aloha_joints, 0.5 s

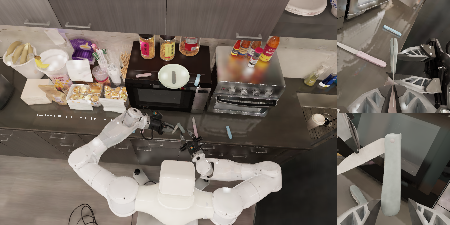R joints -18 -33 -30 -128 43 -5 -55, 428 -41 107, 87 47 -12, 48 -80 36, 28. L joints 30 -30 -23 -101 -78 39 -37, 420 33 143, 10 -87 -47, -85 -32 42, 1. Camera -84 34 1216, 50 3 -87, 10 -100 2
[0.523, -0.531, -0.403, -1.767, -1.366, 0.687, -0.648, 0.02, -0.308, -0.568, -0.521, -2.226, 0.753, -0.088, -0.967, 0.37]

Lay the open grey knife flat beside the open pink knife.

[0.365, -0.617, -0.356, -1.684, -1.264, 0.902, -0.753, 0.00, -0.159, -0.419, -0.531, -2.229, 0.573, 0.099, -0.655, 0.00]
